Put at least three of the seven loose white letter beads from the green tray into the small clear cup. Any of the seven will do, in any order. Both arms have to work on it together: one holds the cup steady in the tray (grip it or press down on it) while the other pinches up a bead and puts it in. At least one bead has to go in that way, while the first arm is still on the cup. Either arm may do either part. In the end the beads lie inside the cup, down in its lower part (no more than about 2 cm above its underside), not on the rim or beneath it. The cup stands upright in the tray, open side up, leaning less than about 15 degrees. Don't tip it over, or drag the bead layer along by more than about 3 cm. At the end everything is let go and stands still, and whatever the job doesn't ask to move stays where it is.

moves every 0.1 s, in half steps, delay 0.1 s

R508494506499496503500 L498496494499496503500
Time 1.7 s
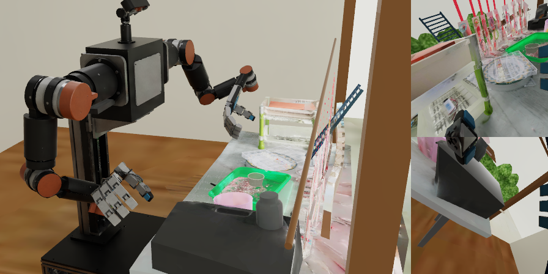C521 R449686589574563476530501595142e366678612 L555684805588537470467502406144e500667858

R519488510498492507500 L496492489500494506500
R535474521498482513500 L491486476498486511500e496498508
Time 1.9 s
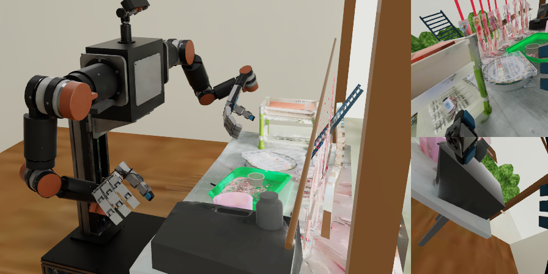C521 R451685590572565478527502596141e366677610 L554683804588540473470501405144e500667858

R549464531497474516500e486496486 L488480462496480514500e494500506
R565456545495468521500e492496484 L484480450497476520500
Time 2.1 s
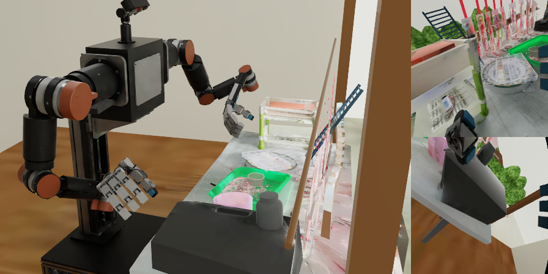C521 R455682593570569483520504598141e366677609 L553682801587543478476499403144e500667857

R572454553495464527500 L485476440494472525500
R584452570494456530500 L486478426492466526500
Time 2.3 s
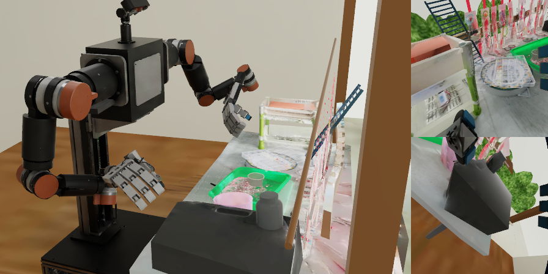C521 R463677598565576490506508599141e365677607 L551680795585551486487496401144e500668854

R588454581492452532500 L488482417493462528500
R590458591493448534500 L489486409492460532500
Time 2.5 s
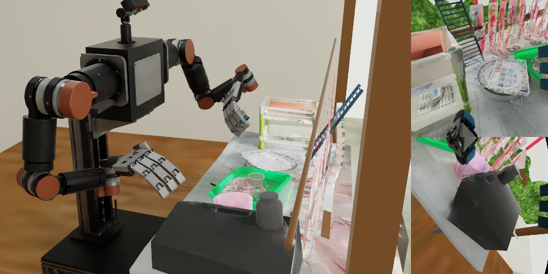C521 R472673607555583498488511599141e368677604 L550678787580561497502493400144e499671847

R590464597494446536500 L491490403491458535500
R586474605494444538500 L494498400491458535500
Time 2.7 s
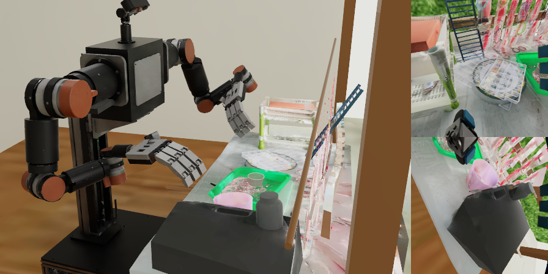C521 R484669620538592506461509592141e376678604 L549677775567574510524492403144e498673836

R581482609494444538500 L496504400491458535500
R574494607496446536500e606504547 L499510401491458535500
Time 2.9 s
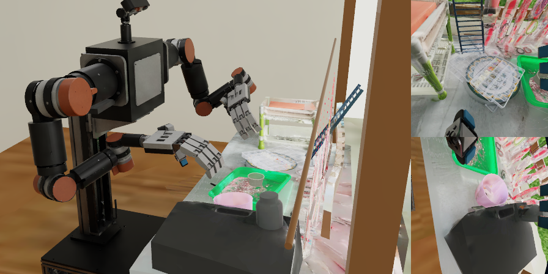C521 R493668631520598510441504581141e386679607 L548678764554583518541494409144e496674827

R568504607496446537500e621490535 L500516404493458534500
R556520599496448536500 L500520411493460534500
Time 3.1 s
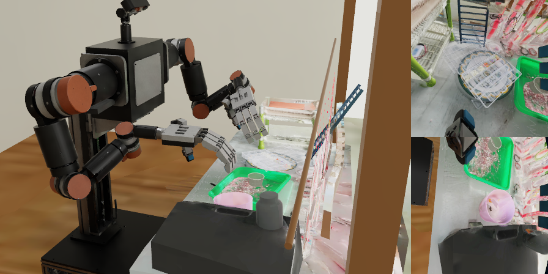C521 R500670643502599510426495567141e399678610 L548680754538589524556498417144e493675817

R549530595495450534500 L501524415492460532500
R535544585494456532500 L499528426494464530500
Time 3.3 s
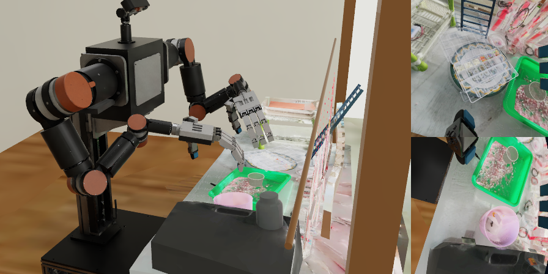C521 R505674653487599507416485551141e411675610 L549682744522594526569504427144e489675809

R524548579494462525500 L498528435494470525500e473496461
R508554569494468524500 L498528448495474521500e483498481
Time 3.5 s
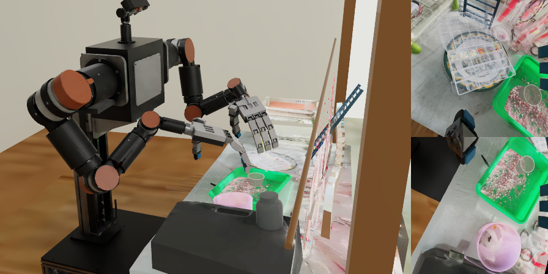C521 R507678660479598503411479542141e418672609 L549685739512596526575508434144e486674804

R497552563495472521500e547468483 L499528460498480518500
R494538543498480513500e533474480 L497520473498486513500
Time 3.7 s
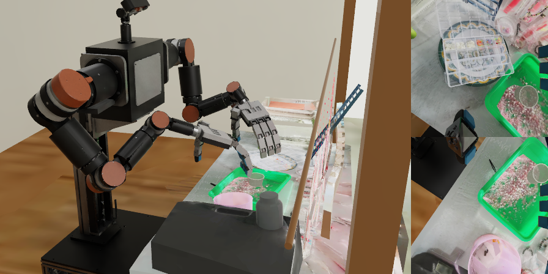C521 R507685670468595498409470529141e424668608 L549689733500597525580515443144e483674801

R495526521496488508500 L498512484498492507500e501502510
R496514512497496503500 L499506492e507504521
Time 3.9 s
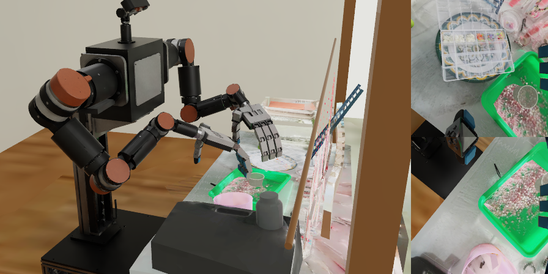C521 R506688672466594496409468526141e426667607 L548690731497597524582516445144e482674800

R499502504
hold
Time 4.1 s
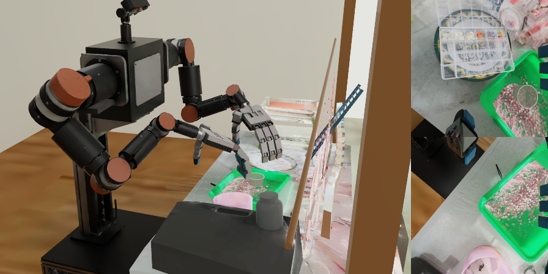C521 R506689673466594494409468525141e427666607 L548690731496597524582517445144e483674802

hold
hold
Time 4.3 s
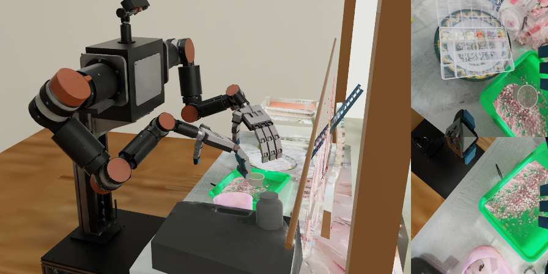C521 R506689673466594494409468525141e427667608 L548690731496597524582517445144e483674802

R501510508 L499504498
R501520515 L499508496
R497530533501500502493 L499516492
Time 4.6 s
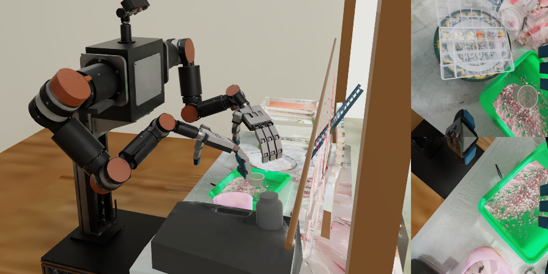C521 R506691674466594494409468525141e426667609 L548691730496597524582517445144e483674802

R495538546501500502493e500502517 L498522488e506506523
R495544546500498500496e500500513 L498526488e506506530
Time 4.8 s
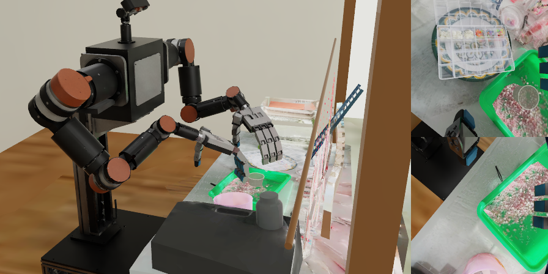C521 R506695680465593496409467525129e426667611 L548693729496597524582517445144e483675804

R499550539499498498494 L499532490
R501542525 L495532491
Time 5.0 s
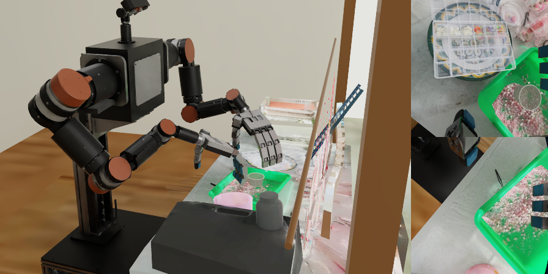C521 R506698683466594495409468525124e426668612 L548696728497597524582517445144e483675805

R500532513 L494534496
R499520504e509494490 L495530504
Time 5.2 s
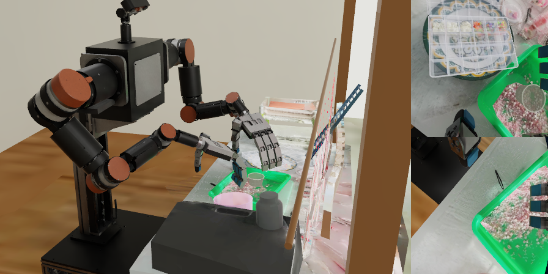C521 R506703685466594495409468524122e424668614 L548699727497597524582517445145e482676806

R498512501e514490485 L493524511e497508527
R503508497 L495516510e501506527
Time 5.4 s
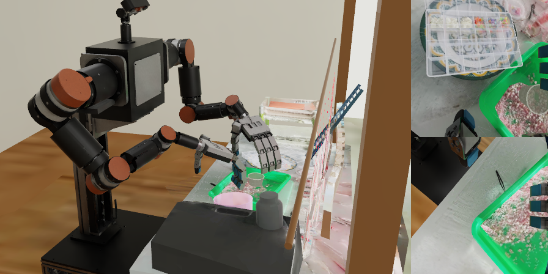C521 R506705686465594495409467524122e425668613 L547702728496597524582517445145e481676808

R502506499 L496510508
L498506505
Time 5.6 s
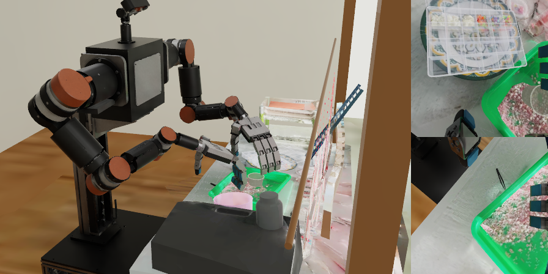C521 R506705685466594495409468524122e425668612 L547703729496597524582517445145e481677810

L499504503
hold
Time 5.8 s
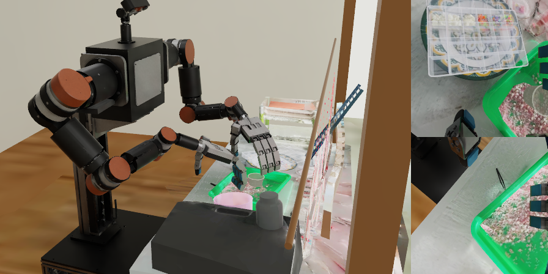C521 R506705686466594495409468524122e425668612 L547703729496597524582517445145e481677810

hold
R500504500
R502508499
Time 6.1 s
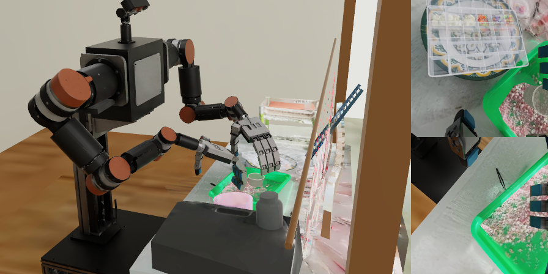C521 R506705686466594495409468524122e425668612 L547703729496597524582517445145e481677810

R502510499
R500510500
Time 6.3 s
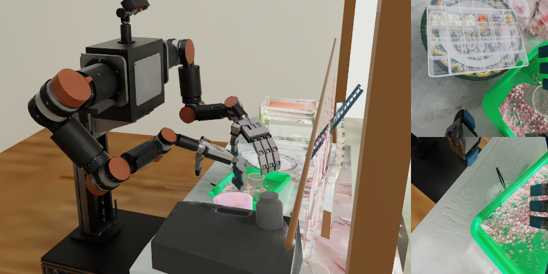C521 R506706685466594495409468524122e425668613 L547703729496597524582517445145e481677810

R500508500e510492488
R499506498e512490487
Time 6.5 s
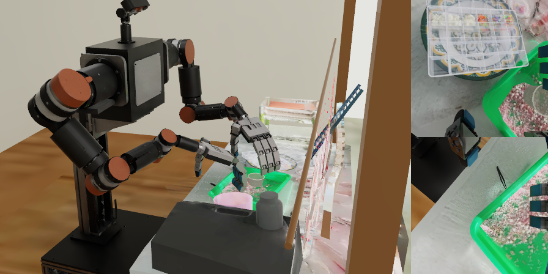C521 R506707686465594496409467524122e425668612 L547703729496597524582517445145e481677810

R501504496
hold
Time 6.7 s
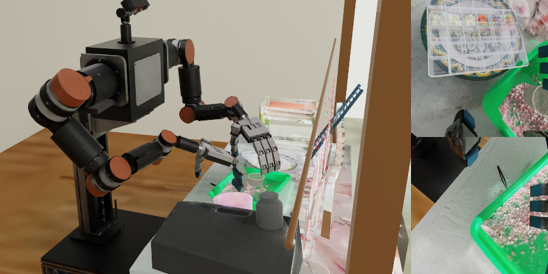C521 R506708685466594495409468524122e426667611 L547703729496597524582517445145e481677810

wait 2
R508500504500500500492
R515498507500500500491
